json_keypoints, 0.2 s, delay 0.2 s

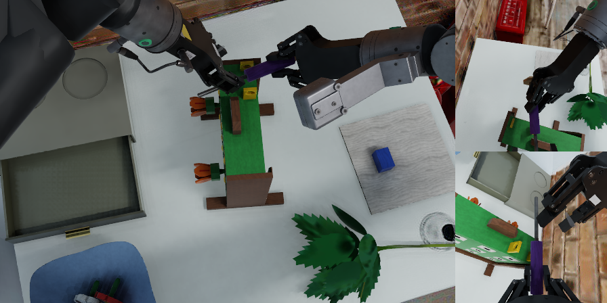R 464 -148 277, 44 62 -65, 78 10 62, 17. L 467 -74 310, -5 -49 -87, -99 -11 13, 46. Camera 157 14 980, 28 -8 -96, -28 -96 0
{"right": {"points": [411.7, -222.4, 354.9, 449.6, -149.9, 265.1, 478.4, -146.2, 287.9]}, "left": {"points": [473.2, -14.5, 414.0, 434.1, -77.4, 313.9, 499.2, -69.9, 305.6]}}

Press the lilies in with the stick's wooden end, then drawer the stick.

{"right": {"points": [414.4, -210.8, 351.9, 458.8, -137.7, 267.1, 474.5, -135.7, 279.3]}, "left": {"points": [473.5, -14.2, 414.2, 434.5, -77.3, 314.3, 499.2, -69.9, 305.9]}}
